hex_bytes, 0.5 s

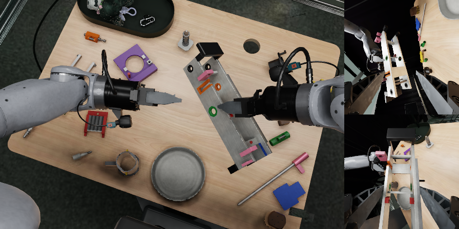R 128 711 235, -73 66 21, 68 64 35, 74. L 11 749 265, 100 -2 -10, 5 95 30, 71. Camera 937, 0 96 29, 100 0 0

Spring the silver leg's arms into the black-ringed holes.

6409249803FB7CA703946857AA96A5427A1081616E
